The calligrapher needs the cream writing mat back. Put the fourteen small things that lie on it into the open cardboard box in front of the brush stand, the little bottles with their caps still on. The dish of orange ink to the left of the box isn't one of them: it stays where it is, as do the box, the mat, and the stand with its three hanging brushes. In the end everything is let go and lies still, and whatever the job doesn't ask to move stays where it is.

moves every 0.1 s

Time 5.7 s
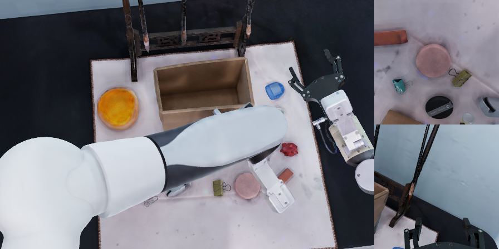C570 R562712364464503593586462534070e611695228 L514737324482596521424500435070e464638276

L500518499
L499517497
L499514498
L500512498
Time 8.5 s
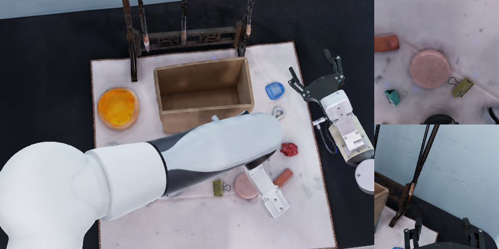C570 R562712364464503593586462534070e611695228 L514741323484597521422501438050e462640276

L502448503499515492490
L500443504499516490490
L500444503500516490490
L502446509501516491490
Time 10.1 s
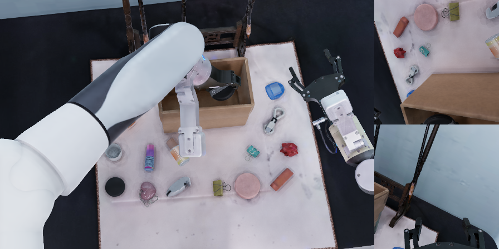C570 R562712364464503593586462534070e611695228 L519718351538590521408538507050e451636276

L502531500502506496490
L500536498502506497490e501527498
L500523498501503498490e501520498
L503518497
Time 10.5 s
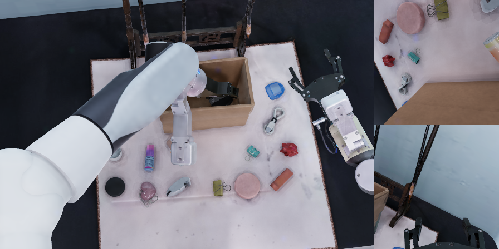C570 R562712364464503593586462534070e611695228 L519730351543588521410541515050e452644275

L501516501
L501518499
L502515499
L501512500
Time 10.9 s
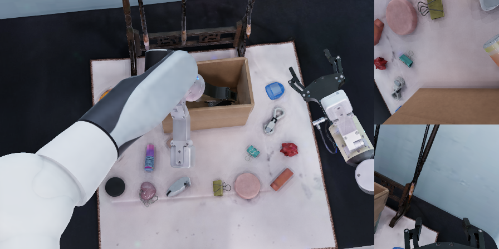C570 R562712364464503593586462534070e611695228 L519736351544587521410542514050e454648275

L502509500
L502508499
L502507499
L502507500
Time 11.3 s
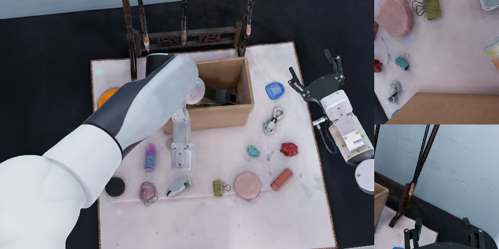C570 R562712364464503593586462534070e611695228 L519739351544587521410542514050e456650275

L501507500
L501505499
L501502499
L502500500
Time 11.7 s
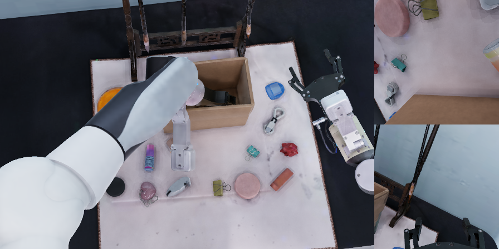C570 R562712364464503593586462534070e611695228 L519741351544587521410542514050e457651274

L502500500
L502500500
hold
hold
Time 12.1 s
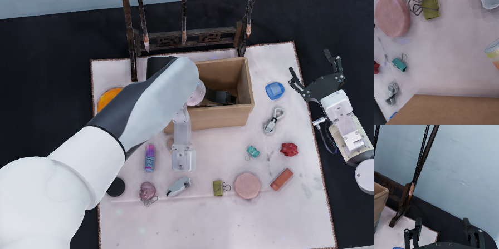C570 R562712364464503593586462534070e611695228 L519741351544587521410542514050e457651274

L501499500500500500517
L500499500500500500517
L500499500500500500515
hold
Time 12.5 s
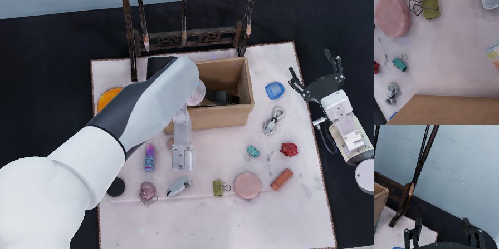C570 R562712364464503593586462534070e611695228 L519741351544587521410542514065e457651274

hold
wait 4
L500485501
L500472501
L500454502500500500500
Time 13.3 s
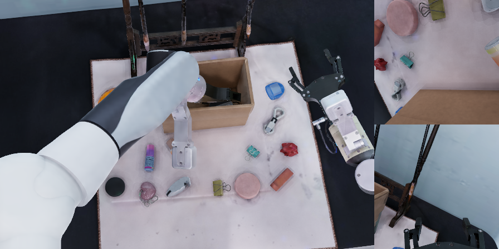C570 R562712364464503593586462534070e611695228 L519734351543588520410541514065e454646275

L500446501500499501500
L499442502499497503500
L498444500498496505500
L492456495499497505500
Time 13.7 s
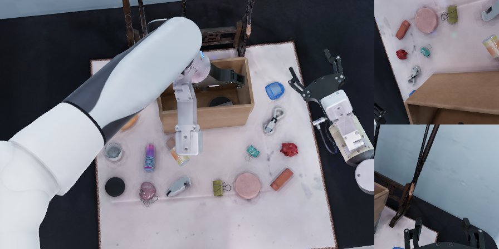C570 R562712364464503593586462534070e611695228 L518713350538591519407537508065e448635275

L486467491499497504500e480483497
L476481486499496505500e472489495
L474488481499496504500
L473492480498497504500
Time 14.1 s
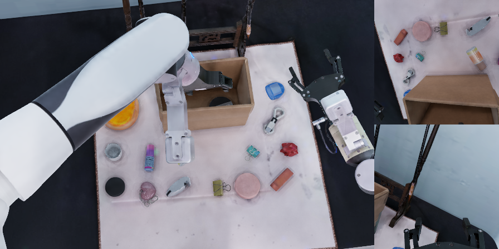C570 R562712364464503593586462534070e611695228 L511707344531593519405531503065e440630274

L472498480498496504500
L470503480499496504500
L469506478498496505500
L480503487499498503500
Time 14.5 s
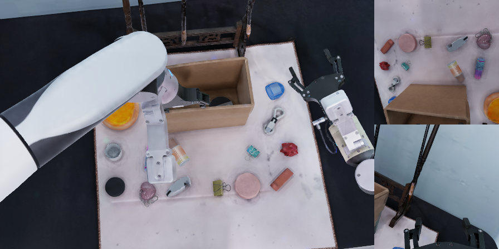C570 R562712364464503593586462534070e611695228 L499707334524595518403525497065e428627269

L482506487499498503500
L476511483499496504500
L471514479498496505500
L481509487499498503500
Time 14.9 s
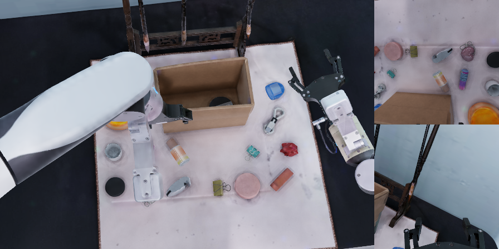C570 R562712364464503593586462534070e611695228 L490711328519597517402520492065e422627265

L482510488499497503500
L477514484499496504500
L472517480499496505500
L482512487499498503500
